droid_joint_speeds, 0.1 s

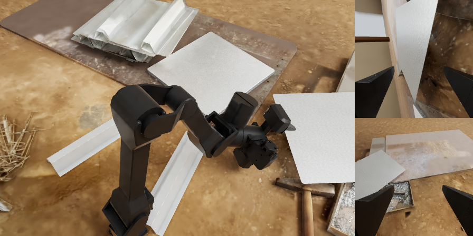R joints 0 69 74 -44 1 -1, 351 -257 294, 77 -3 -64, -2 -100 2, 86. L joints -9 101 35 39 22 100, 415 120 82, 76 -50 -41, -35 21 -91, 86. Camera -114 -11 723, 47 44 -76, 68 -73 0

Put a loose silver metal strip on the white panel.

[0.00, 0.00, 0.00, 0.00, 0.00, 0.00, 0.00, -0.03, -0.57, 0.14, -1.05, -0.19, -0.24, 0.00]
